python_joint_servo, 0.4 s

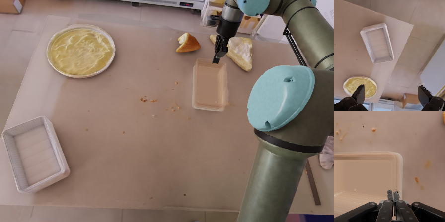R joints 72 -42 54 -81 -89 93, 706 -385 88, -33 12 -94, 88 -31 -35, 4. L joints 72 -127 111 -103 -82 -16, 375 368 426, 48 1 -87, -2 100 0, 87. Camera 246 36 750, 37 -22 -90, -25 -96 13
right.servo_j([1.263, -0.737, 0.940, -1.421, -1.561, 1.617])
right.gripper.move(0.004)
left.servo_j([1.260, -2.208, 1.943, -1.801, -1.425, -0.275])
left.gripper.move(0.087)

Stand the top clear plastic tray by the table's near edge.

right.servo_j([1.275, -0.917, 1.259, -1.560, -1.561, 1.617])
right.gripper.move(0.000)
